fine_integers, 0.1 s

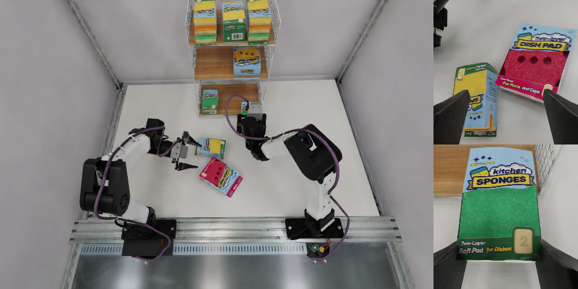R 441 -98 65, 94 -2 -33, -2 -100 0, 68. L 245 120 136, -7 -95 -32, -93 17 -31, 80. Camera -158 15 939, 49 3 -87, 0 -100 -4
44069,-9760,6531,25528,-260,18101,6780,24517,12046,13553,11485,-17534,11985,7962

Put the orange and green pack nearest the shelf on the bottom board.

48103,-9927,5955,25547,121,18039,2790,24517,12046,13553,11485,-17534,11985,8008
